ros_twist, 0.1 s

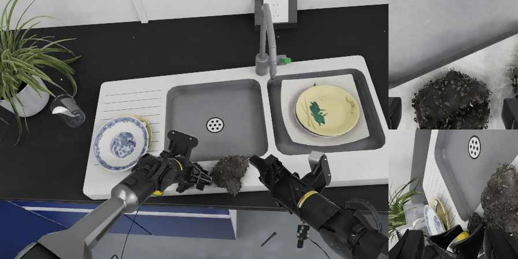R 284 -28 188, 66 60 -45, -32 -31 -89, 42. L 326 149 83, 39 -14 -91, -36 -93 -1, 72. Camera 19 -8 855, 48 17 -86, 7 -98 -16

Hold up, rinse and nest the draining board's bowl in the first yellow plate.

right_twist: {linear: {x: 0.000, y: 0.000, z: 0.000}, angular: {x: 0.00, y: 0.00, z: 0.00}}
right_gripper: {position: 0.043}
left_twist: {linear: {x: -0.042, y: 0.110, z: 0.132}, angular: {x: -0.56, y: -0.19, z: 0.87}}
left_gripper: {position: 0.073}
